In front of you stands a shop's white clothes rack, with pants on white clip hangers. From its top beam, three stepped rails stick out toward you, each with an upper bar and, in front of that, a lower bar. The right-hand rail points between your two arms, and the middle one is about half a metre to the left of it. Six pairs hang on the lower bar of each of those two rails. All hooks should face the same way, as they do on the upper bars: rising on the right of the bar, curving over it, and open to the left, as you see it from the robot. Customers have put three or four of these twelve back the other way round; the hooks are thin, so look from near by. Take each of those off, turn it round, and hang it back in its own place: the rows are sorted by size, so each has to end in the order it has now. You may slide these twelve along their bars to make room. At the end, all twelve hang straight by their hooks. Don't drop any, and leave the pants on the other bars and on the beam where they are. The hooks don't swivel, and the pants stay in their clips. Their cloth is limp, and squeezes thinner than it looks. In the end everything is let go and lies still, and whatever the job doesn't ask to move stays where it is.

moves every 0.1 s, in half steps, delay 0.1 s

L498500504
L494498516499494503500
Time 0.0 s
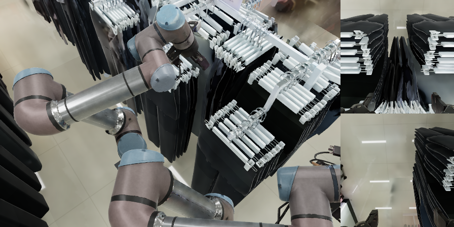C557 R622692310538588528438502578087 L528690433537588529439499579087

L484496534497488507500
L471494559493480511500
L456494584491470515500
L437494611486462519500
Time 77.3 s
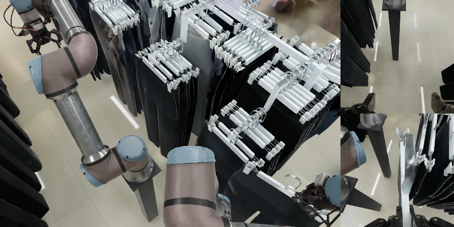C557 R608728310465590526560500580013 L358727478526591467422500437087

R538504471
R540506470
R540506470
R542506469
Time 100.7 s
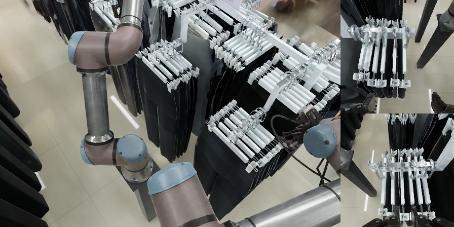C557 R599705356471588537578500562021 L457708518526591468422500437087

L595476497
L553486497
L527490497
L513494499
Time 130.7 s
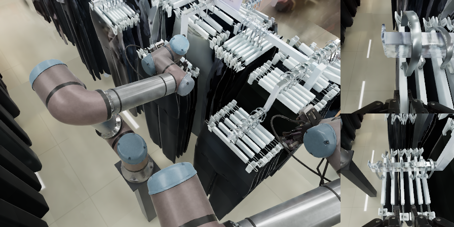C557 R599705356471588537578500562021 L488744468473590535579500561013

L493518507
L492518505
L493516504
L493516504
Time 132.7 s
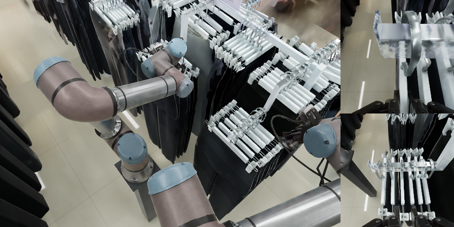C557 R599705356471588537578500562021 L486750471473589535579500561013

L498506497
L499504498
L499504498
hold
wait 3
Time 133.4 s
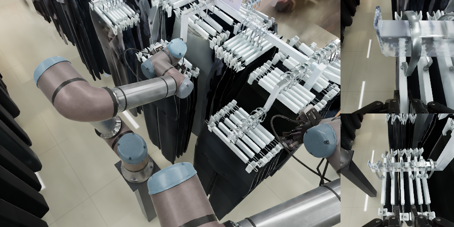C557 R599705356471588537578500562021 L486751471473590535579500561013

L500500500500500500514
L500500500500500500511
L500500500500500500511
L500500500500500500511
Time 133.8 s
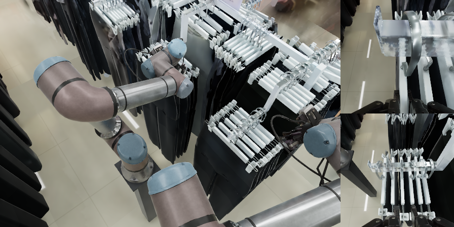C557 R599705356471588537578500562021 L486751471473590535579500561017

hold
hold
hold
hold
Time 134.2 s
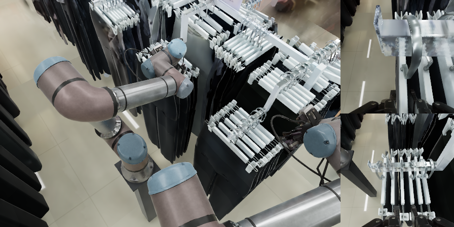C557 R599705356471588537578500562021 L486751471473590535579500561024

hold
hold
hold
hold
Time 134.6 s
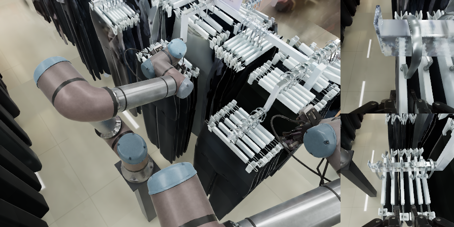C557 R599705356471588537578500562021 L486751471473590535579500561024

hold
hold
L514456481
L527414464
L534388457
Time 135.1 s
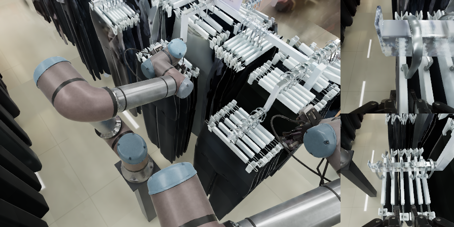C557 R599705356471588537578500562021 L486750470473590535579500561024

L534376457
L527360464
L521344473
L514376481
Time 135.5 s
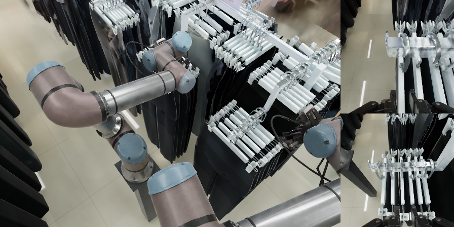C557 R599705356471588537578500562021 L490735465473590535579500561024

L507410489
L505448492
L502472496
L501486497
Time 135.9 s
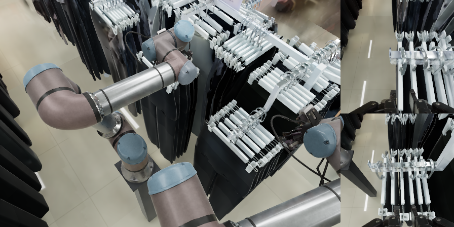C557 R599705356471588537578500562021 L491723464473590535579500561024

L502492499
hold
hold
hold
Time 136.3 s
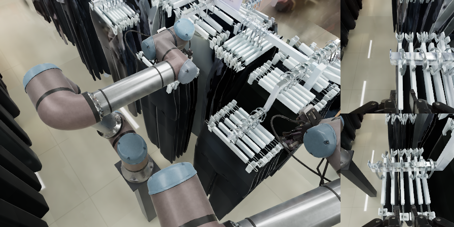C557 R599705356471588537578500562021 L491722463473590535579500561024

hold
hold
L502492503500516500514
L506480506499532498514
L506470510497548499514
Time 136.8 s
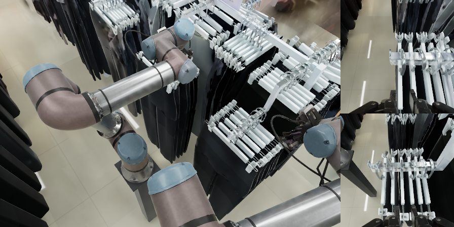C557 R599705356471588537578500562021 L491721464474590536580500560024

L506464510496558498514
L504462514496564498500
L502464515497566499500
L502468518497568499500
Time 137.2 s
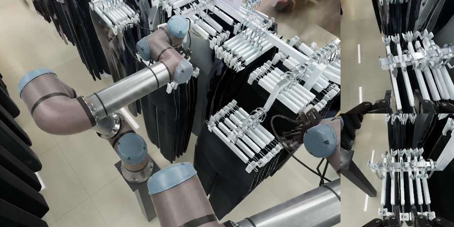C557 R599705356471588537578500562021 L492717465483590539591500541038

L500472519498570501500
L496476524500570500500
L492480529500570500500
L486482535500568500500
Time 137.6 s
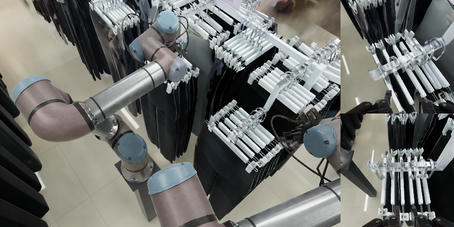C557 R599705356471588537578500562021 L492713467495591542599500513038

L483484537500564500500
L484490534500552500500
L482490535500552500500
L480490536502552499500
